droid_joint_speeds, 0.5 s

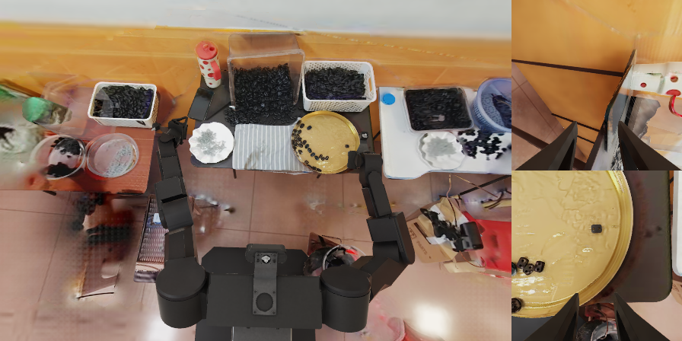R joints -30 41 22 -89 -44 -17 79, 504 -367 81, 42 0 -91, -1 -100 -1, 34. L joints 45 -15 13 32 75 8 -39, 682 345 6, 86 -30 -42, 39 -15 91, 39. Camera 50 34 1208, 33 -1 -95, 3 -100 2

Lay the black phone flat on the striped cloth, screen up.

[0.00, 0.00, 0.00, 0.00, 0.00, 0.00, 0.00, 0.65, 0.21, 0.02, -0.03, -0.39, -0.03, -0.17, 0.10, 0.60]
